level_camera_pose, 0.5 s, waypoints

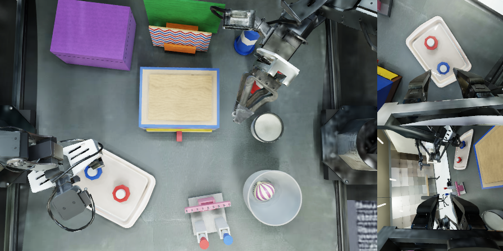R 98 442 57, -55 35 -75, 12 93 35, 26. L -221 641 -58, 18 94 -29, -87 1 -50, 61. Camera 700, 3 100 8, 100 -3 0
R524610264445535425512593535026 L445660236518594471413501450061

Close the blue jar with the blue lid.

R501611274437542435478570567035 L444668235517594472415499448062
